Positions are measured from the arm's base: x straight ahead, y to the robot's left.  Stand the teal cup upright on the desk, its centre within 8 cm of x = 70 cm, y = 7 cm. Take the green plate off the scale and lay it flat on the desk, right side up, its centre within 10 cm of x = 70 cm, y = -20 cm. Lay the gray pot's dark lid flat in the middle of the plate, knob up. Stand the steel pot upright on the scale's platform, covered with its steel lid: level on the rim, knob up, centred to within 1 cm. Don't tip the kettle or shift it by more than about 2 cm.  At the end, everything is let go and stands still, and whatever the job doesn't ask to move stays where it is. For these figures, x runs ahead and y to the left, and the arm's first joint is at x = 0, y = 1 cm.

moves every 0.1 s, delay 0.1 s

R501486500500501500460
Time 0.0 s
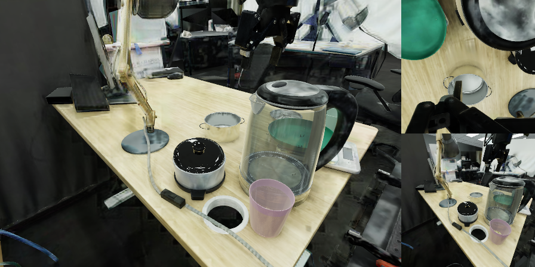C529 R535528369490599511418498443088e636426296

R502473500499503501460
R509462501498506502460
R514463501498509502460
R523478503498510502470
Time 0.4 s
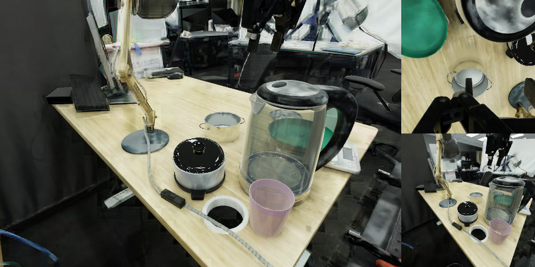C529 R538515369489599510414495450056e640427293

R528489502498510502480
R532505504498510503489
R531512504498509503500
R528518503498509503500
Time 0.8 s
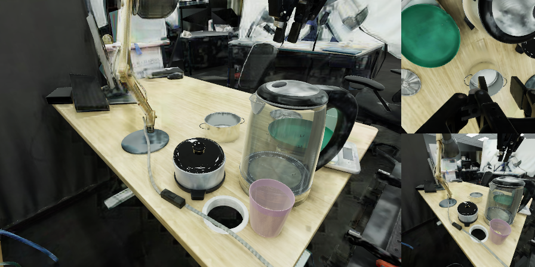C529 R549515371487599509408491463036e646428287

R527520504498510503500
R525520503498510503500
R525520503498510503500
R526519504499510504500
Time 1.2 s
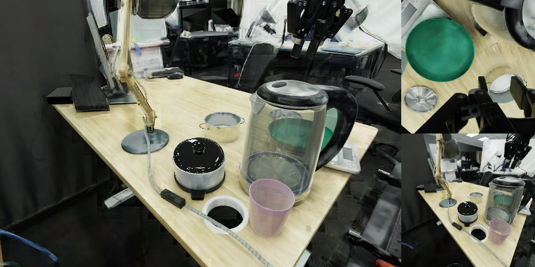C529 R560523372485599508403487477036e650430282

R526519504499509504500
R526520503499509503500
R525520504498510503500
R526520504498510503500
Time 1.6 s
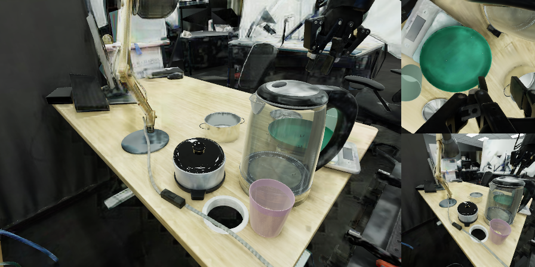C529 R571531374482598508402483492036e653431279

R526520503498509503500
R526520503499509503500
R525520504499510503500
R526520504498510503500
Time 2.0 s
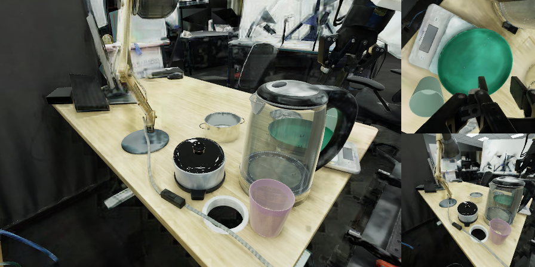C529 R582540376479598508402479506036e654432276

R525520504498510503500
R524521505498510503500
R523523504499509503500
R513514503499505502500
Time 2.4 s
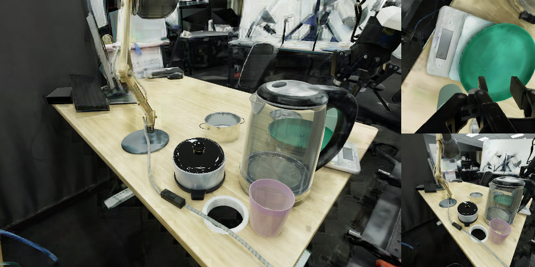C529 R592549377477597508405476521036e653432276

R511513503500504502500
R510513503499505502500
R513517502499505501500
R507510502
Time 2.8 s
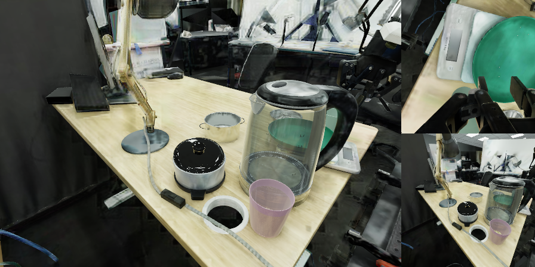C529 R597555378476597508407474528036e652431279

R503507502
R504508501500501501500
R504510501
R502508501
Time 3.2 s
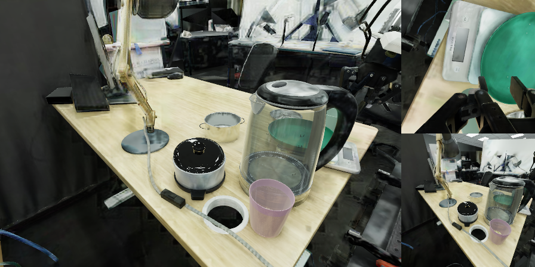C529 R599558378475597508408474529036e651430282

R501507501
R502507501e493497505
R502507501500501501500e493498505
R502505501
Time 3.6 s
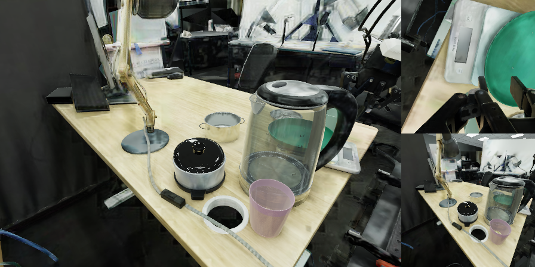C529 R600561378475596508408474529036e650429285

R501502501
hold
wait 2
R498509501
R497519503
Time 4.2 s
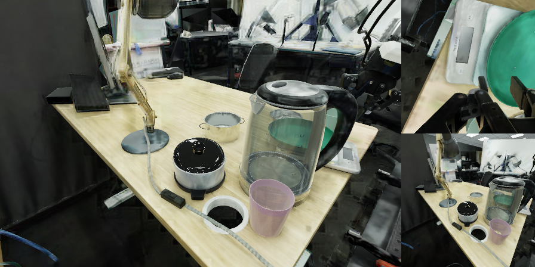C529 R600562378475596508408473530036e647428289

R495528503
R494528505
R493524504
R494522504
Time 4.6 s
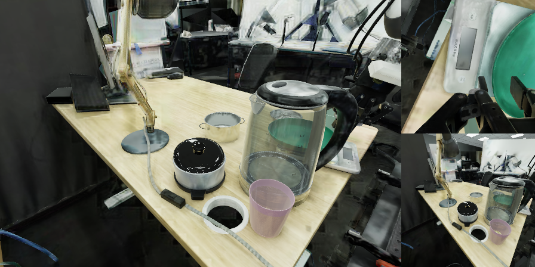C529 R598573379475596508408474530036e643426302

R495517503
R495512503
R498506502500500500464
R500502501500500500464
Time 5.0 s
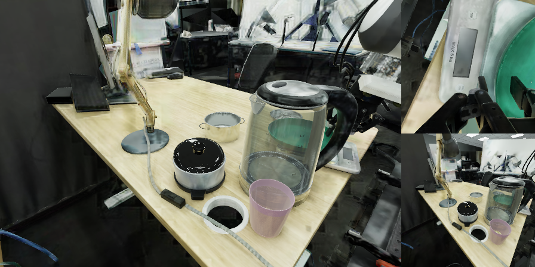C529 R596578380475596508408474530033e638426312

R500500500500500500467
R500500500500500500477
R500500500500500500486
hold
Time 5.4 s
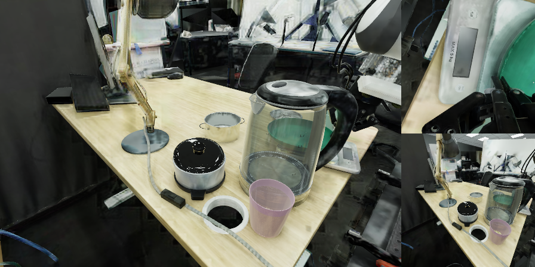C529 R596578380475596508408474530003e638426312

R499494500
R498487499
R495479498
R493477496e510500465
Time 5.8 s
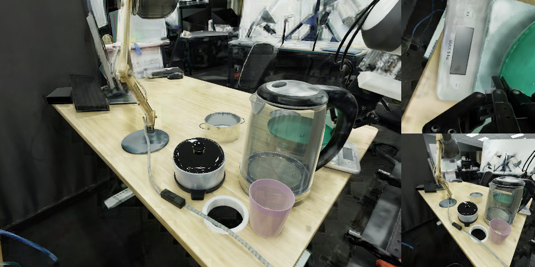C529 R595574380474596508408473530003e640426307

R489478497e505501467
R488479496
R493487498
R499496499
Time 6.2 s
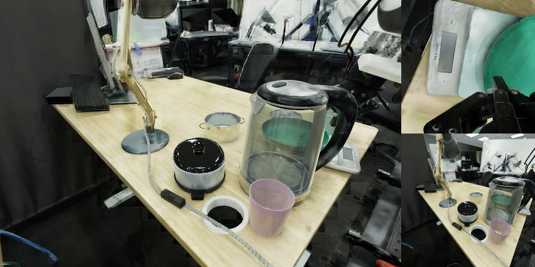C529 R591565379474596508408473530000e643426297

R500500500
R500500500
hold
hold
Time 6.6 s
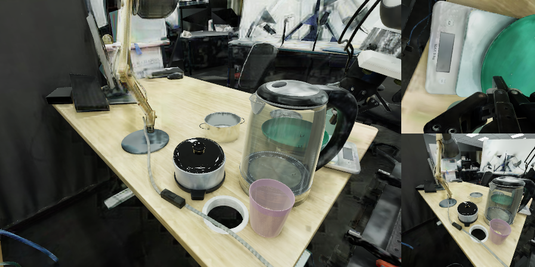C529 R591565379475596508408473530000e643426295

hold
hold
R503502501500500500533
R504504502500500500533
